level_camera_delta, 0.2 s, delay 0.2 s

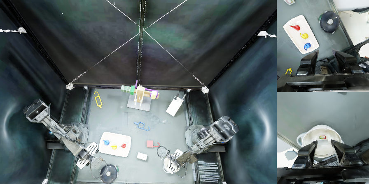R 275 1188 33, 1 100 1, 56 -1 83, 47. L -253 1081 61, 18 98 -12, -55 0 -84, 50. Camera 1227, 3 90 44, 100 -3 0

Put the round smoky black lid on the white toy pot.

R476440495497493505499 L500500500500500500501
